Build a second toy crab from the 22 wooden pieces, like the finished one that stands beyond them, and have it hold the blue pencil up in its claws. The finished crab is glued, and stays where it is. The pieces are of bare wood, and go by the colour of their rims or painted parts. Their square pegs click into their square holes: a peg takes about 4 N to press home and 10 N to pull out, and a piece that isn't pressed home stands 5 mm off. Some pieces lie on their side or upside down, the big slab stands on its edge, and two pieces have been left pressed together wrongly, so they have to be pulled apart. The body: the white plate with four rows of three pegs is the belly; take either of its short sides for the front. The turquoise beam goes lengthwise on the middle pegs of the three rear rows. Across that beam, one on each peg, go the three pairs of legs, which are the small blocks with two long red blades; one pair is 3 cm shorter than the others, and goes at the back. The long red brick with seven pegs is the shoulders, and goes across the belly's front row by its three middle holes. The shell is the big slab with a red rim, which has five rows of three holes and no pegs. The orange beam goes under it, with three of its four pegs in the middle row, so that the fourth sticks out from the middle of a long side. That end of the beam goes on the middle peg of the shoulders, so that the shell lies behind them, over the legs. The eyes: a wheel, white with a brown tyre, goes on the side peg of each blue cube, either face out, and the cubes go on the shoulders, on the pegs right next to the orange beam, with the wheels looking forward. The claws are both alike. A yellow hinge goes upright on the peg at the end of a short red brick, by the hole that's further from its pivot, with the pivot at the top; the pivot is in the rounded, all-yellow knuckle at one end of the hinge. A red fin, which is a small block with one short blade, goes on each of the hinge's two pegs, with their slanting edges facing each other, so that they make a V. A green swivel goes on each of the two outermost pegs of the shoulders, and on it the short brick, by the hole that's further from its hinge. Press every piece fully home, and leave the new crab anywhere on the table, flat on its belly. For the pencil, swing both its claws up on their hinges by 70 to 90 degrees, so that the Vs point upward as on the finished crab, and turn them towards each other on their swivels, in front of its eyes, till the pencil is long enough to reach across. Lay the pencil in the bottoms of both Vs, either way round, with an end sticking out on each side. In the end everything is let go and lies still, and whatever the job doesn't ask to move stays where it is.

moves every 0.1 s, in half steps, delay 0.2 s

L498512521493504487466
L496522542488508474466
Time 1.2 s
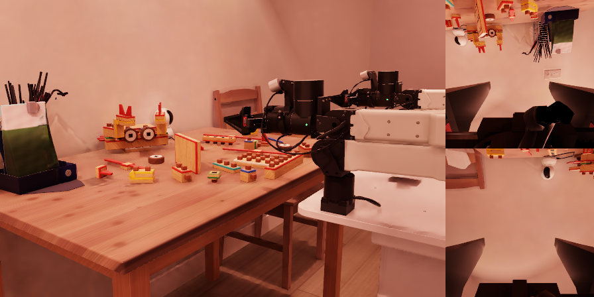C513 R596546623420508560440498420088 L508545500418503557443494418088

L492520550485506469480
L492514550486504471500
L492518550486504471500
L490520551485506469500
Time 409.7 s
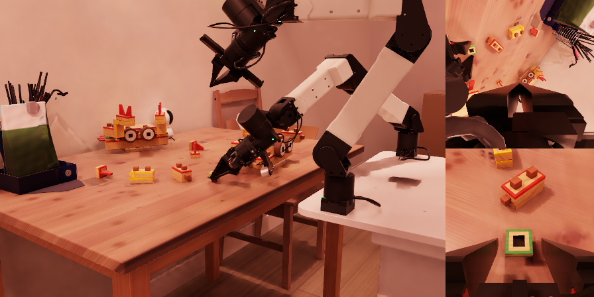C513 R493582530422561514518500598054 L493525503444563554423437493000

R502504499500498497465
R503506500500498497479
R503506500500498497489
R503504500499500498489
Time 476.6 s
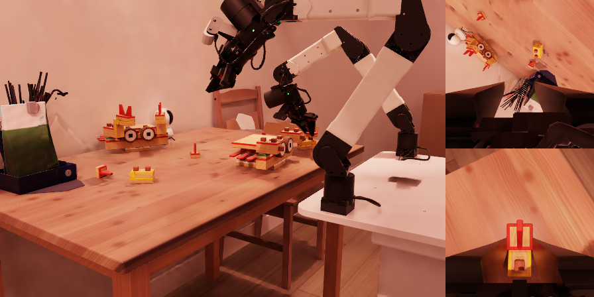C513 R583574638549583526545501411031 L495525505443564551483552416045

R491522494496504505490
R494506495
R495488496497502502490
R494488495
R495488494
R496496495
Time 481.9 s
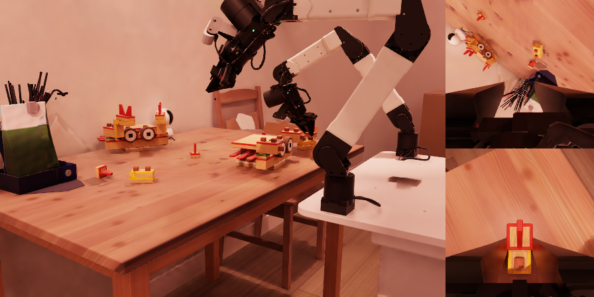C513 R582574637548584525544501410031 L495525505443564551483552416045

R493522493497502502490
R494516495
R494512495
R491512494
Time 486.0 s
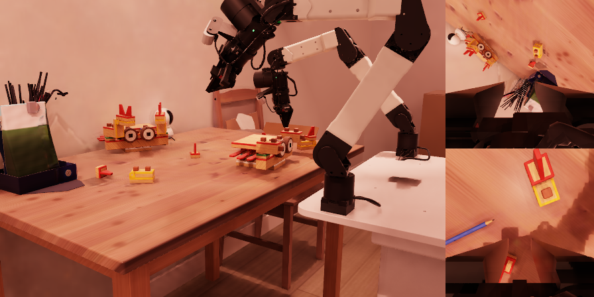C513 R559570642516598511499511401028 L495525505443564551483552416045

R462502515498520521500
R465502513500518520500
R465502513498518521500
R463500517498518521500
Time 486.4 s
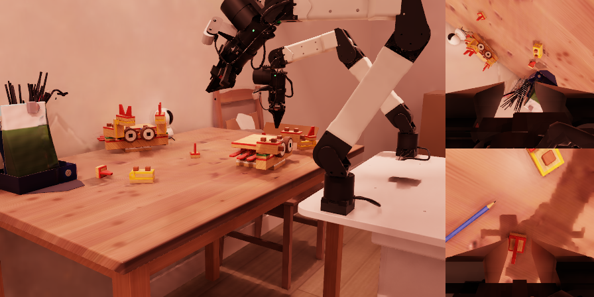C513 R553570644505600508485508401028 L495525505443564551483552416045

R473498514499512516500
R475502510499508513500
R477506509500508510500
R478508511500508510500
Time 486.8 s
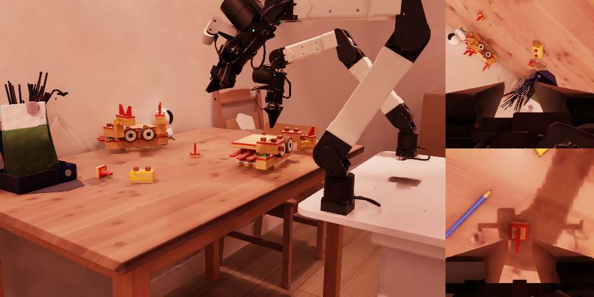C513 R549570646495600506475505403028 L495525505443564551483552416045

R478508511498508511500
R478506511499508513500
R480508510500506510500
R485506506500504507500
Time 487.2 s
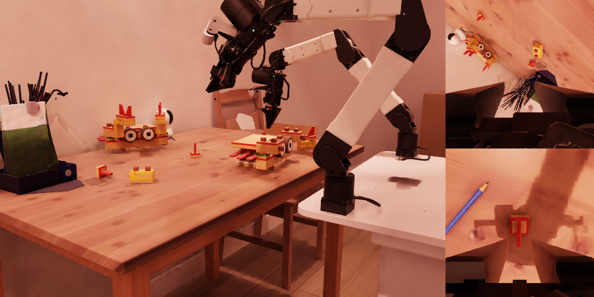C513 R546572646491599506471503404028 L495525505443564551483552416045

R489502505
R492502506
R494502505
R494502505
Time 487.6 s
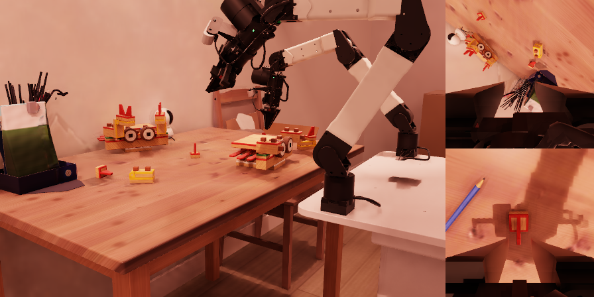C513 R545573647489599505469502405028 L495525505443564551483552416045

R494502505
R495500504
hold
hold
hold
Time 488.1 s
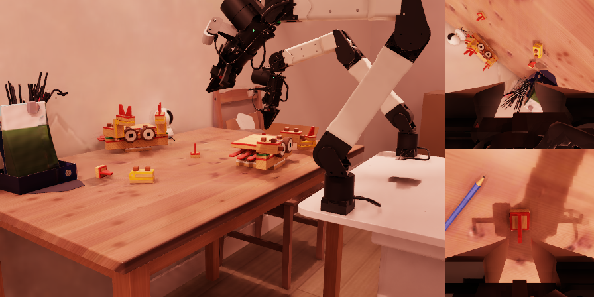C513 R545573647488599506469502405028 L495525505443564551483552416045

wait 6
R496522501
R491546501
R491550501
R491538501
R493522500
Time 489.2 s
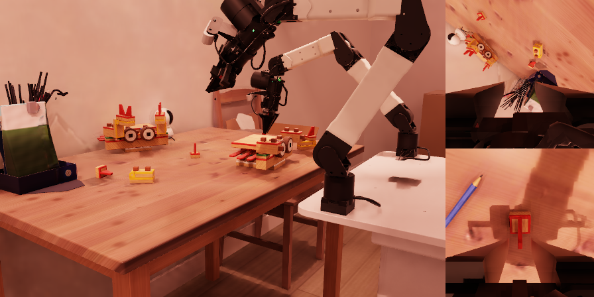C513 R544578648488599506469502405028 L495525505443564551483552416045

R496516498
R499510498
R498508497
R498506497
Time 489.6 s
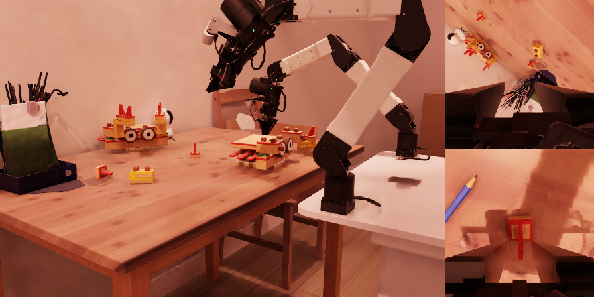C513 R543582648488599506468502405028 L495525505443564551483552416045

R500504497
R500502497500500500473
R500502497500500500473
R500500497500498500487
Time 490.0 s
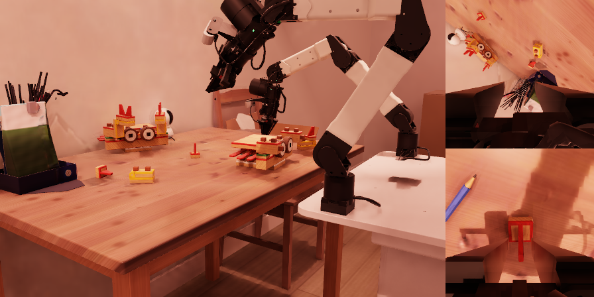C513 R542583648488599506468502405014 L495525505443564551483552416045

hold
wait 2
R504470495
R508440494
R527440486502484499496
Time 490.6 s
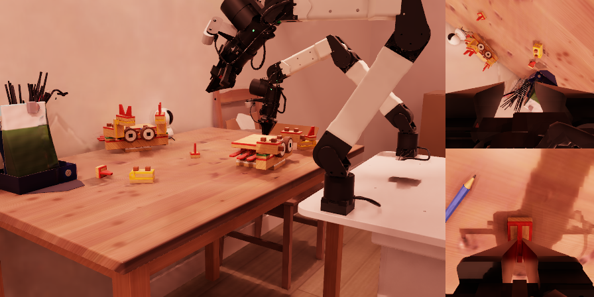C513 R543583648488599506468502405005 L495525505443564551483552416045

R542458480500470497496
R554480473499460496496
R559484472500458497496
R557482473502458499496
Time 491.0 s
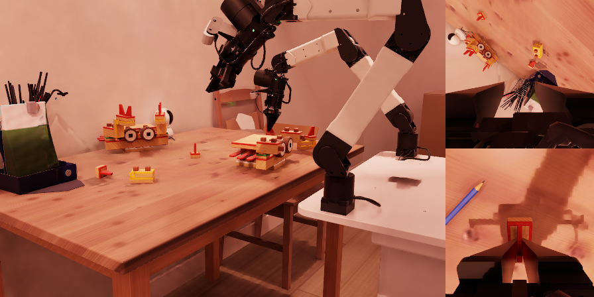C513 R550574644489599503483501401005 L495525505443564551483552416045

R554480476501456502496
R556482475501456502496
R554482476501458502496
R531486485501472504496
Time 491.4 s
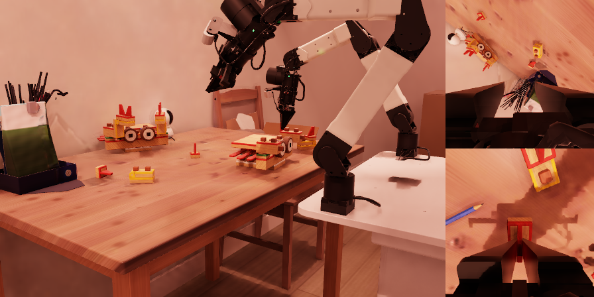C513 R562571639490599500510501400005 L495525505443564551483552416045

R527488486500476503496
R529490486500478503496
R529488486500478503496
R525490490500482503496
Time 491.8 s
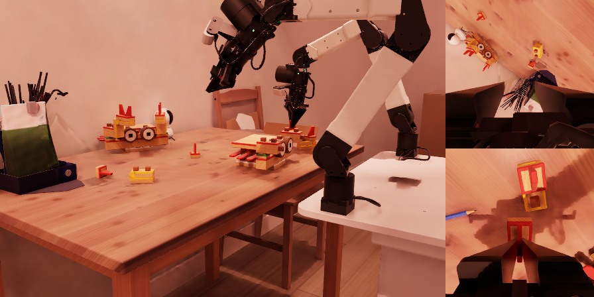C513 R568569636489599498527501404005 L495525505443564551483552416045

R513492493498488501496
R511498495498492501496
R513502493498492501496
R513502493500490503496
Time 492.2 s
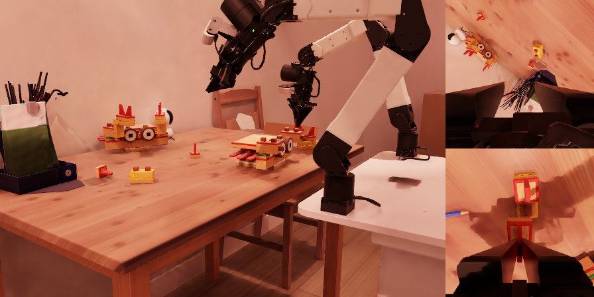C513 R571569635488599497535501406005 L495525505443564551483552416045

R511502495500490503496
R511502495500492503496
R511502495500492503496
R505498496
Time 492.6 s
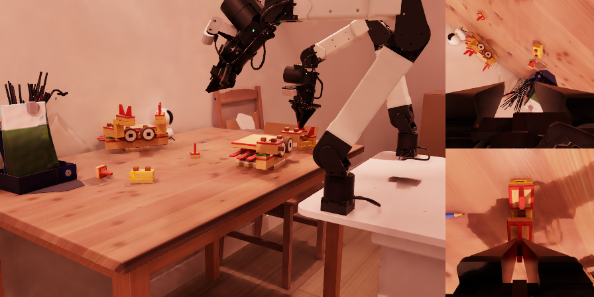C513 R574570634489599496540501409005 L495525505443564551483552416045

R500496500
R498494501
R500494500
R500496500
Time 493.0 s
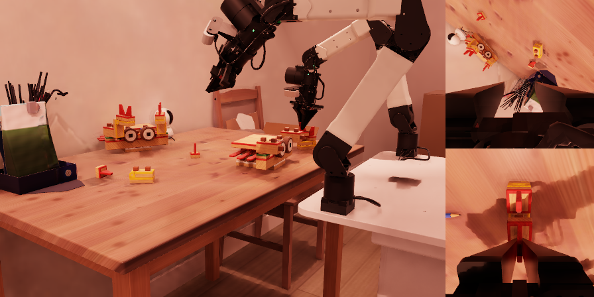C513 R575571633488599496543502410005 L495525505443564551483552416045

R500496500
R500496500
hold
hold
hold
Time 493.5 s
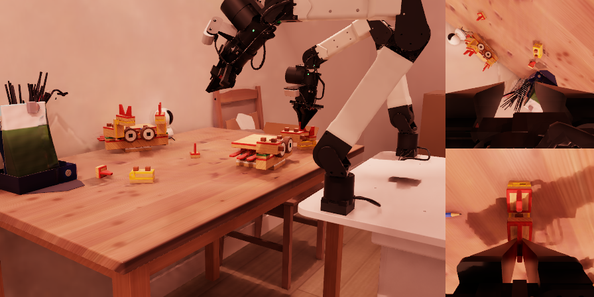C513 R575570634487599496543502410006 L495525505443564551483552416045

hold
R501504502
R503510500
R504512499
R503510500
R501506502
R501506502
R501508502
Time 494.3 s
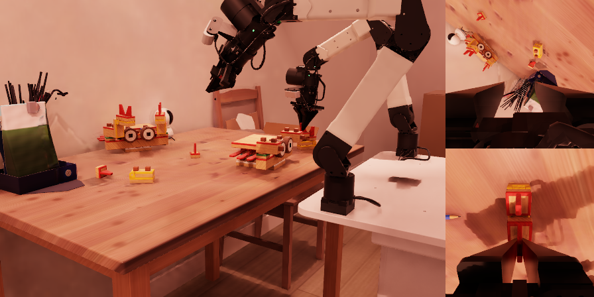C513 R576572634487599496543502410006 L495525505443564551483552416045

R500508500
R502508499
R502510499
R499510498
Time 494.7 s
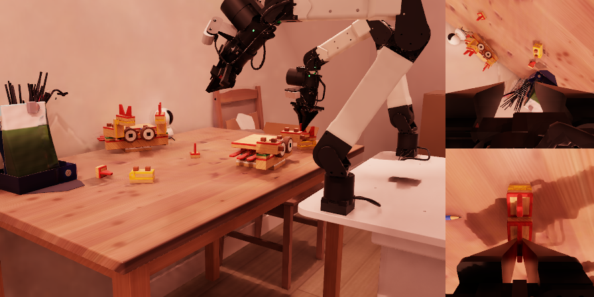C513 R576572634487599496543502410006 L495525505443564551483552416045

R499512498
R500514497
R500514497
R502516499
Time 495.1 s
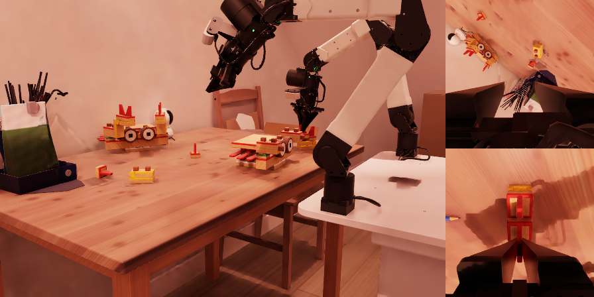C513 R576573634487599496543502410006 L495525505443564551483552416045

R503518498498500497496
R503512498
R503510498
R503510498
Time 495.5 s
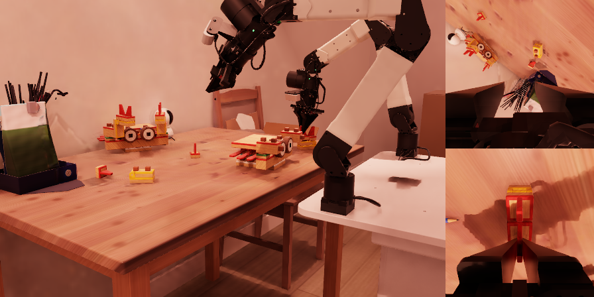C513 R576574634487599496543502410005 L495525505443564551483552416045

R503510498
R503510498
R503508498
R503506498
R503504498
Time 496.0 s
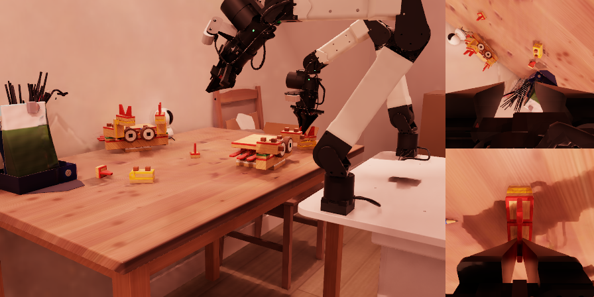C513 R576575634487599496543501409005 L495525505443564551483552416045

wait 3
R502504499
R502508499
R503508500
R503508500
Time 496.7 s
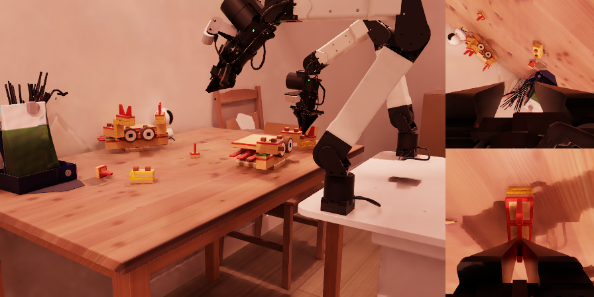C513 R576575634487599496543501410005 L495525505443564551483552416045

R500502500
R498498501500500500496
R500500500500500500515
R500500500500500500515
R498498501501500502510
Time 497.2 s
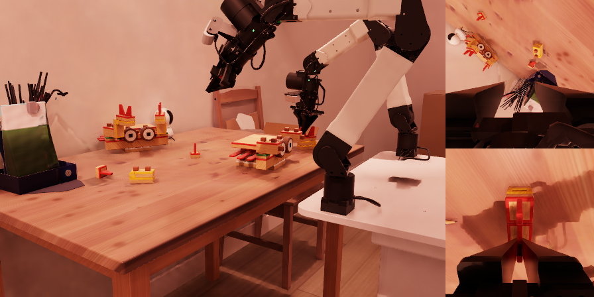C513 R576576634487599495543501410009 L495525505443564551483552416045

R495494504
R495492504
R494492505
R499468506
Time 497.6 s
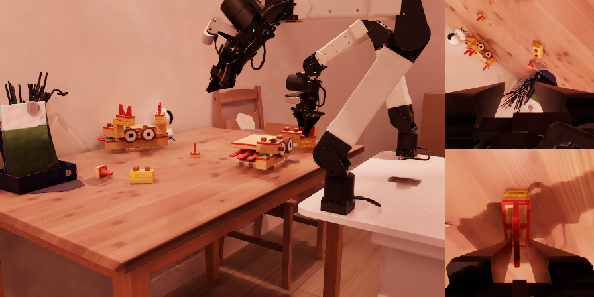C513 R576577633488599495543500410019 L495525505443564551483552416045

R505444506
R516458508494500509500
R524488505489500515500
R516502501489500513500
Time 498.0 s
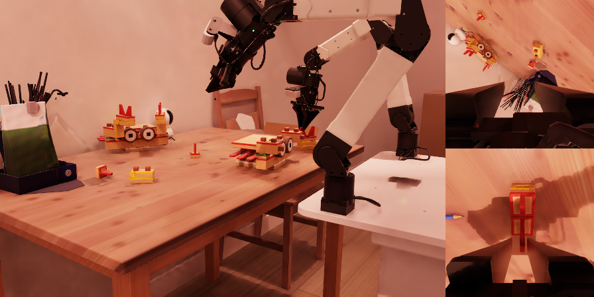C513 R576569635484599496542503409019 L495525505443564551483552416045

R500504500494498512535
R497508500497498512535
R500512500498498511521
R498510501498498511500
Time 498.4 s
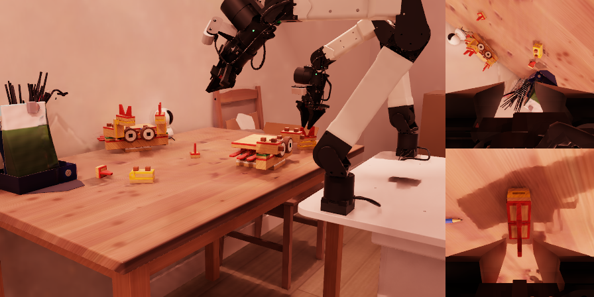C513 R579571635479597491542500409041 L495525505443564551483552416045

R498510501495498511500
R498506501496500508500
hold
hold
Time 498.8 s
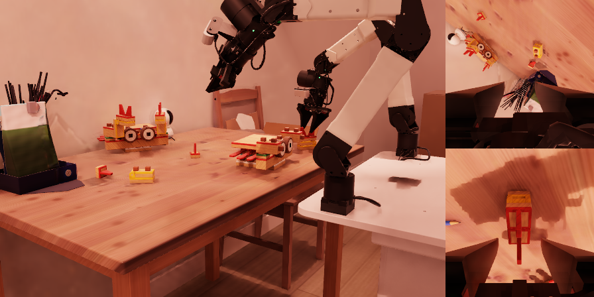C513 R580574635473596489542501409053 L495525505443564551483552416045

hold
hold
hold
hold
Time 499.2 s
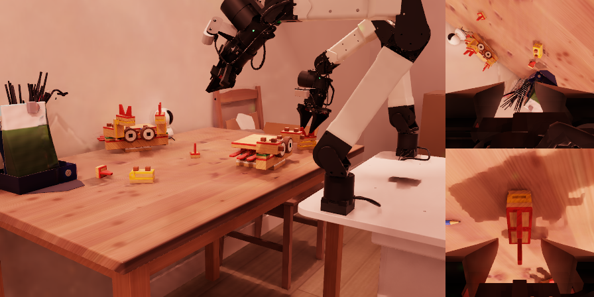C513 R580574635472595488542501409053 L495525505443564551483552416045

R493520497
R486542495
R483548493
R482540496
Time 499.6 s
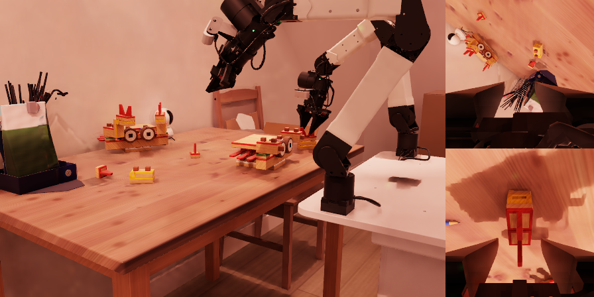C513 R579577635472595488542501409053 L495525505443564551483552416045

R486524498
R492516499
R497510500
R499506498
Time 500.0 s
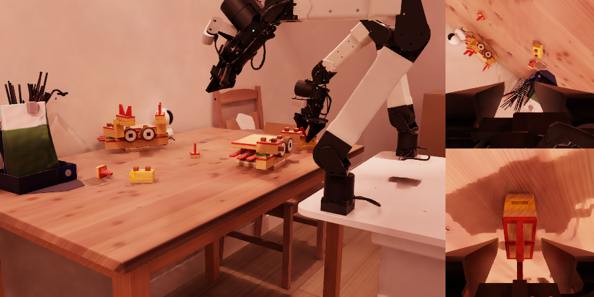C513 R576582634471595488543501410053 L495525505443564551483552416045

R500504500502500499466
R500504500502500499466
R502504499500500497479
R500502500500500497489
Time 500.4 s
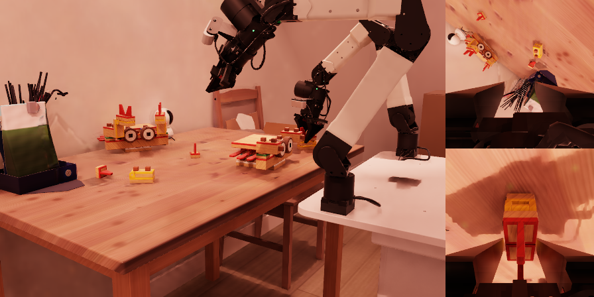C513 R576583634471595488543502410031 L495525505443564551483552416045

R500502500500500497489
R502502499500500500489
R502474496 L512512523498506494460
R503446490 L524526550495512486460
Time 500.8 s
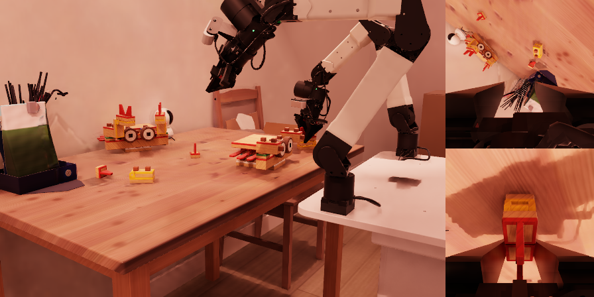C513 R576583634472595488543502410031 L495525505443564551483552416045

R501452492 L517522537495508489470
R503476490506492498490 L516522535495508489490
R503492488512484496490 L522524548493510487500
R503490488518478497490 L529532561493514483500
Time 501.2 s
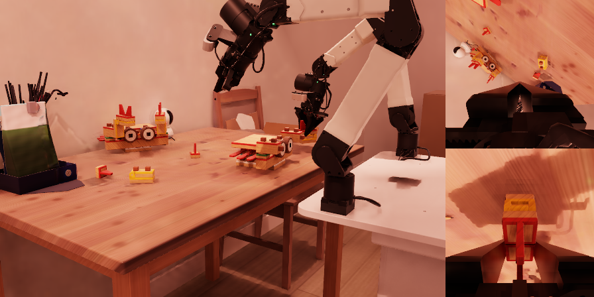C513 R576577633472595489543502410031 L498529513451569553481551416000

R503492493512484499490 L517520534496506491500
R503494493513484501490 L517520534494506492500
R503494490514482499490 L522526548492510489500
R501492487517478500490 L526534560491514484500
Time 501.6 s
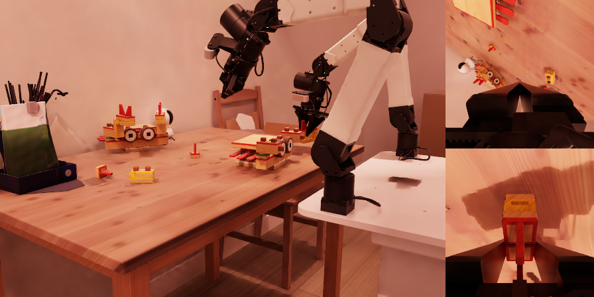C513 R577576631475597494553509416031 L503534522461575554478549416000

R498492494511486502490 L517522534493508490500
R498494494511484502490 L517520534493508490500
R500494490516482501490 L522524548490510490500
R499494486518478502490 L529534561488514487500
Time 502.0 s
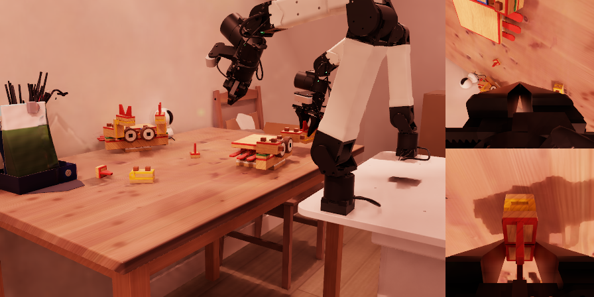C513 R577576629476597498562514422031 L507538531471580553474547415000

R498494494513486501490 L519522536491508491500
R499494496513486501490 L517522534491508491500
R500494490516482501490 L522528548489512488500
R499494486518478502490 L531536559486514488500
